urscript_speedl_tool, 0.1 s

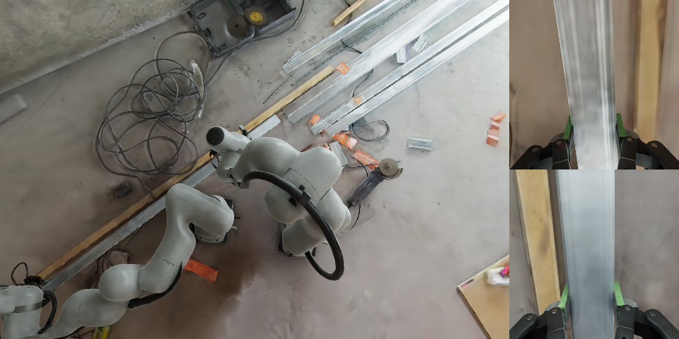R -108 1247 285, 10 99 6, 61 -1 -79, 48. L -909 1234 -332, -9 99 -6, -59 0 81, 49. Camera 1303, 0 99 16, 100 0 0

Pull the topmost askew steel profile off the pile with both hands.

speedl(in_tool([-0.005, 0.000, 0.056, 0.00, 0.00, 0.00]), a=5) # right
rq_move(172) # right
speedl(in_tool([-0.007, 0.003, 0.063, 0.00, 0.00, 0.00]), a=5) # left
rq_move(173) # left
